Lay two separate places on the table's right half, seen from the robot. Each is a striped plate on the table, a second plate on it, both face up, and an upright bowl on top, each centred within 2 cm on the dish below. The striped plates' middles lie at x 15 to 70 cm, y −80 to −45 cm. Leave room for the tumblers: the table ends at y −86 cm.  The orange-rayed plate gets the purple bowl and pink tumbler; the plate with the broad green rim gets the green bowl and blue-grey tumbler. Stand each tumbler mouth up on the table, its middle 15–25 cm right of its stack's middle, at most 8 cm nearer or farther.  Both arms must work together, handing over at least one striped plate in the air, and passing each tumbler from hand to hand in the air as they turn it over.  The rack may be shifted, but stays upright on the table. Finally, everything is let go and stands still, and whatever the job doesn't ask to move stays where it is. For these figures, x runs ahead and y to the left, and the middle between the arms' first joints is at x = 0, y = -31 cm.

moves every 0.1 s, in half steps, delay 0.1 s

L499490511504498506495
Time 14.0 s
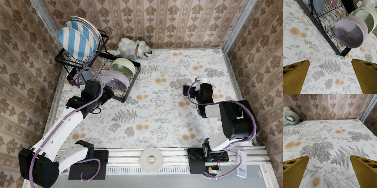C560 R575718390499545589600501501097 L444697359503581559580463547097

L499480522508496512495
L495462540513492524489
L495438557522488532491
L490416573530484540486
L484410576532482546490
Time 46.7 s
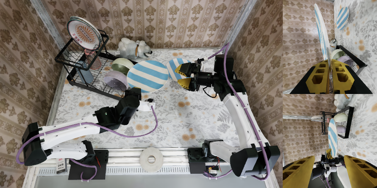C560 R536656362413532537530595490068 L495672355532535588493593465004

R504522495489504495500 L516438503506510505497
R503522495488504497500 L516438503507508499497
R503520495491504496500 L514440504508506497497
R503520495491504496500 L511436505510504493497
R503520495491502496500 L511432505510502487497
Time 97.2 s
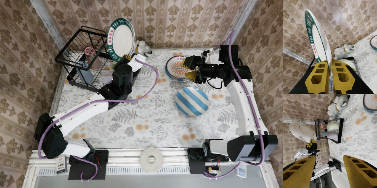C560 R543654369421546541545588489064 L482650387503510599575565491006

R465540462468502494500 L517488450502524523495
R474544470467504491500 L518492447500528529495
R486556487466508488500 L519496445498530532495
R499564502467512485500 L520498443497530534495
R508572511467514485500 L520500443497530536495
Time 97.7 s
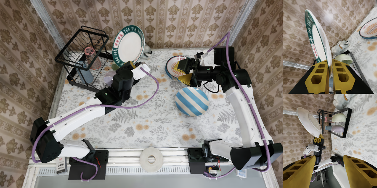C560 R534649360416542535542590492064 L486655379515520597556579475006

R509574513468514483500 L520502443497530536495
R511574514470514484500 L521500446498528537495
R510574511470512484500 L518492447499528535495
R511574514471512482500 L520484448501528531495
R509574513471512482500 L519474449500528529495
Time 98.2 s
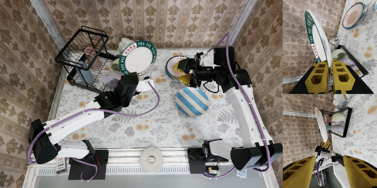C560 R534649360416542535542590491064 L492666368525540588518588455006

R509574513471512482500 L519462454502526523495
R511574514471512482500 L518458462504522520495
R511574514471512482500 L514460471507516514495
R511574514471512482500 L511466476506512511495
R509574513471512482500 L510468483506510507495
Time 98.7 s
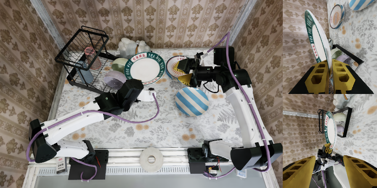C560 R534649360416542535542590491064 L494668360529551581491586449006

R509574513471512482500 L512468488506508505495
R511572514471512482500 L515470492507508503495
R511570514472512485500 L516470494507504499495
R511570514472512485500 L518472495507504499495
R510568516474512484500 L518472495507504499495
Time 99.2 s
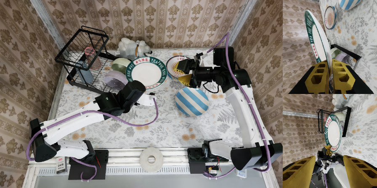C560 R534649360417543535542590490064 L495669357529556578480583448006

R510568516474512486500 L517468497508504497495
R510568516474512486500 L514466502508502493495
R511568514474512486500 L513464506510500489495
R511568514474512484500 L512462508510498487495
R510568516474512484500 L512462508510496487495
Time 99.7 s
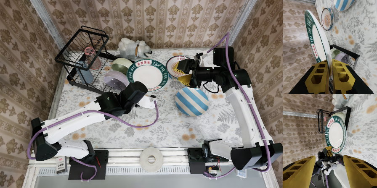C560 R534649360417543535542590490064 L496671355529558576474581447006

R510568516474512484500 L511462510510496487495
R511568514474512486500 L511462510510496487495
R511568514474512486500 L511462510511496485495
R511568514474512486500 L513460510511496485495
R511568514474512486500 L513460510511496485495
R511568514474512486500 L513460510511496485495
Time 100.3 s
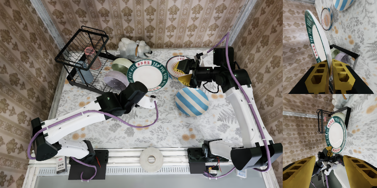C560 R534650360417544535543590489064 L496671355528559576473581447006

R509566513474510486500 L513460510511496485495
R508556512479508488500 L513460510511496485495
R506538507486506491500 L511464510511496485495
R505522503494504495500 L509470509510496487495
R504518502494504495500 L505476509509496491495
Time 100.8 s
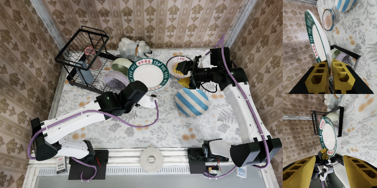C560 R535656362420550534546587480064 L497669355530557576475582448006

R504518502495502496500 L503478508509496491495
R504516502495502496500 L503478508509494491495
R504516502495502496500 L503478508509494491495
R504516502495502496500 L503478508509496491495
R504516502495502496500 L502480510507496490495
R504514502495502496500 L502480510507494490495
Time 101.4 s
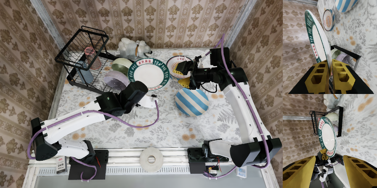C560 R535656361420550534546586480064 L497669355530557576475582449006

R504514502495502496500 L502480510507494490495
R503514504 L502480510507496490495
R501512503 L502480510507496490495
R501510503 L502480510507496490495
R501510503 L502480510507494490495
R501510503 L502480510507496490495
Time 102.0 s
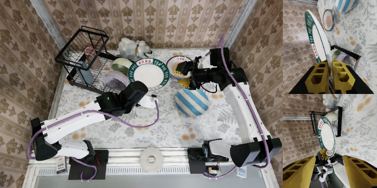C560 R536656361421551534547586479064 L497668355530557576475582449006

R501510503 L502480510506496492495
R501510503 L500482509505496494495
R501510503 L501484507505496494495
R501508503 L501484507505496494495
R502506501 L499486506505496494495
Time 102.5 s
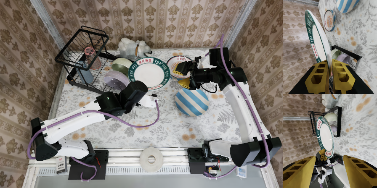C560 R536657362422552534547585478064 L497668355531556577476583449006

R500504500 L499486506505496494495
L498486508505496494495
L498486508505496494495
L499486506505496494495
L499486506505496494495
L499486506505496494495
L498486508505496494495
L499486506505496494495
L499486506505496494495
L499486506505496494495
L498486508505496494495
R489510504 L498486508505496494495
R478522505 L499486506505496494495
R461532513 L498488504504496495495
R453528525508502502500 L497490505504496495495
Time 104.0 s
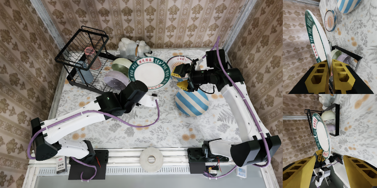C560 R532663360422555529549583474064 L498667356531555577477583450006

R454518534512504503495 L497490505504496495495
R456510541514506504495 L497490505504496495495
R463504542514508504492 L498490504504496495495
R468500540513508506495 L497492505504496497495
R480490533511508505500 L498492504
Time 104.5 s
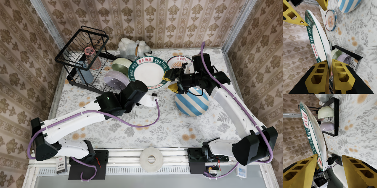C560 R524670363422556529550583475055 L497667356531555578477584450006

R489484528511506505500 L498492504
R496480522511504505460 L498492504
R496480518511504505460 L498492504
R497482516509502504465 L498492504
R500488513505504503484 L498490504503496495495
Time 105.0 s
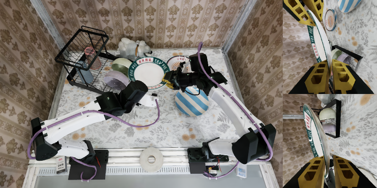C560 R522669365422554531549584477012 L497667356531555578477583450006

R504492511504504500494 L498490504503496495495
R504492511504502500494 L498490504503498495495
R504492511506502501494 L498490504503498495495
R504492511506502501494 L498490504503498495495
R504492511504502500494 L499490502503498495495
R504484511506502501494 L499496502503498495495
R504476511506502501494 L501500503
R504468511506502501494 L499506502503498495495
R504462511506502501494 L499514502
R503464508506502501494 L500516500502498496535
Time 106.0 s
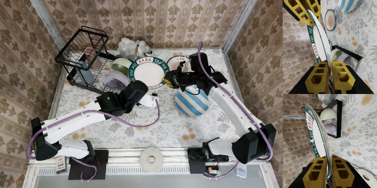C560 R522668365422553532548584476007 L498667356531554578478584450006

R501470507 L498518499501500498535
R499468506507500503494 L495524496499500502523
R497456512514500504494 L489534490494502508500
R497454512515498505494 L489534490494502508500
R495454511517498506494 L489534490494502508500
